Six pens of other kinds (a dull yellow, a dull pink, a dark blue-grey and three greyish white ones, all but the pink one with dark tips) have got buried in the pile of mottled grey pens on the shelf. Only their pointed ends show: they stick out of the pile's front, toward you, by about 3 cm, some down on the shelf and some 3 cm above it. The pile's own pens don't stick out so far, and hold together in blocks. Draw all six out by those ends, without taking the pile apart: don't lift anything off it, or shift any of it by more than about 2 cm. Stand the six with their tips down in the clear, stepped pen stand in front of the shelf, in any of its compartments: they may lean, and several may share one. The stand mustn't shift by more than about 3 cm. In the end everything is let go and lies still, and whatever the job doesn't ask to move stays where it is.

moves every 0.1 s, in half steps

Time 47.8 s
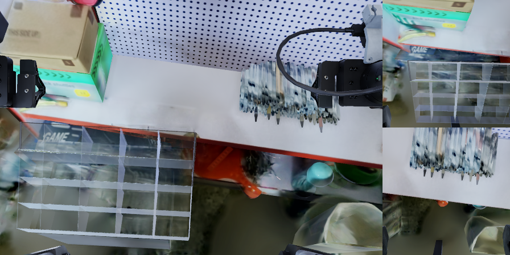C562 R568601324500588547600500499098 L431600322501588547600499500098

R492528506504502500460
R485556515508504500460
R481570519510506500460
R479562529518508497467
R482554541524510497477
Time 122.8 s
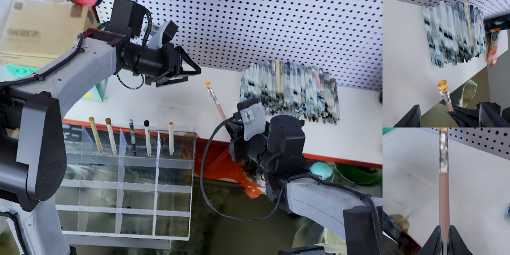C562 R527657339452544576586505551007 L508637360583554515556420479049

R468462538524492503494 L530510501494502494500
R473464531522494503494 L522510499494502496500
R481472523518496503494 L514510499494500496500
R489476515514498501494 L514508501
R494478510510500502494 L518508501
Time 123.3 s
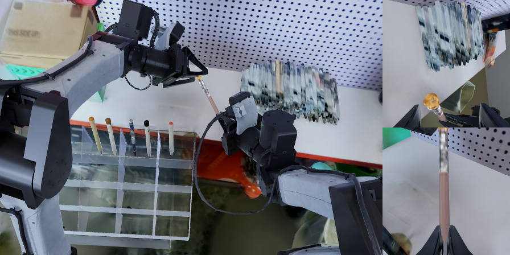C562 R523655343449539576584502555007 L511638361584552515554419479049

R498478508510500502494 L520514499
R498482508508500502494 L520518499
R498482506508500502494 L518518499
R500484506506500502494 L512516499
R500486504 L506512500
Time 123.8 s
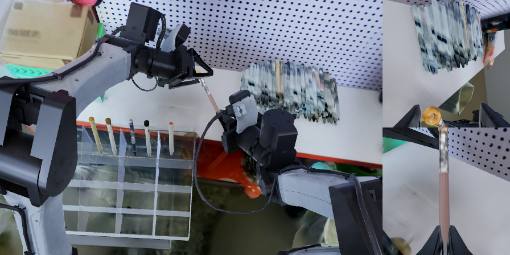C562 R523653343449537577584501555007 L515640361585552514553418479049

R500490504 L502510500
R500492502 L502510498
R500494502 L500512498
R500496500 L502510498
L500510498
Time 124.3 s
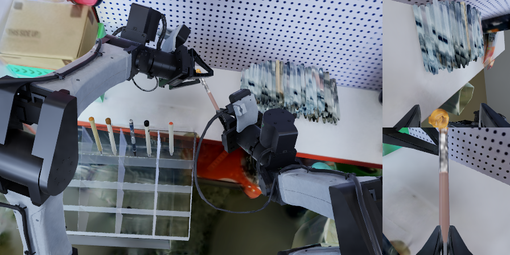C562 R523652344448536578584501555007 L515640361584552514554418479049

L500506498
hold
hold
hold
hold
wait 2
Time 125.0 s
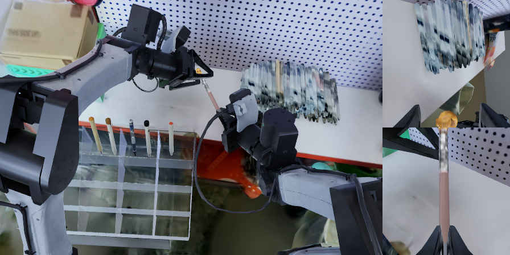C562 R523652344448535578584501555007 L515641361584552514554418481049

L500500498500502500460
L502498498500502500460
L502498500500502500470
L502496500500502500490
L502496500500502500492
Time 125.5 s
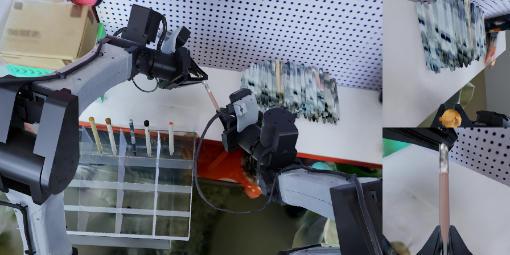C562 R523652344448535578584501555007 L515641361584553513554418481008

L502496500500502500492
L502496498500500498492
R500502498500500498520 L502496500
R502500496500500498520 L502496498
R515492477500500498515 L494488510
